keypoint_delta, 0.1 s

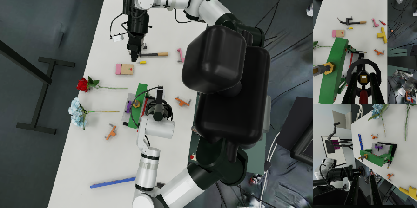R -93 856 405, -14 61 -78, 8 79 60, 21. L 16 946 199, 6 87 49, 100 -2 -9, 26. Camera 1250, 0 97 22, 100 0 0

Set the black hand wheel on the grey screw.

R500500500500496497501504503 L481452505464501506515499498
